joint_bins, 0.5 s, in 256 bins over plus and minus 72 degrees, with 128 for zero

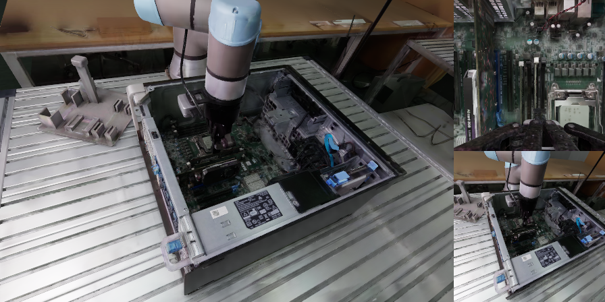R joints 60 -91 135 -134 -90 -120, 391 -72 70, 0 0 -100, -100 0 0, 0. Camera 718 -260 499, -55 37 -75, 42 90 14

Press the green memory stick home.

127 118 121 145 129 127 0
